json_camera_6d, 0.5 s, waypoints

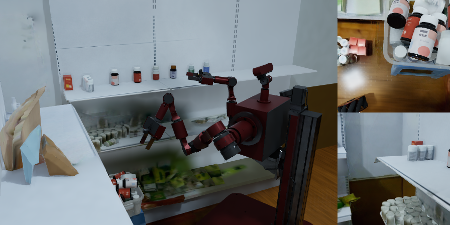R 131 -235 2043, -99 -13 -9, -4 -36 93, 92. L -132 179 1789, -46 89 7, -46 -30 83, 74. Base. Camera 605, 0 -94 -34
{"right": {"position": [0.131, -0.235, 2.043], "rotation": [0.150, -0.926, -0.347, -0.038, -0.356, 0.934], "gripper": 0.092}, "left": {"position": [-0.132, 0.179, 1.789], "rotation": [-0.760, -0.349, -0.548, -0.462, -0.303, 0.834], "gripper": 0.074}, "base": [0.000, 0.000, 0.000]}

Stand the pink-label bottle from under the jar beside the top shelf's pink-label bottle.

{"right": {"position": [0.131, -0.235, 2.043], "rotation": [0.151, -0.925, -0.349, -0.038, -0.358, 0.933], "gripper": 0.092}, "left": {"position": [-0.132, 0.179, 1.789], "rotation": [-0.761, -0.348, -0.547, -0.460, -0.305, 0.834], "gripper": 0.074}, "base": [0.025, 0.003, -0.025]}
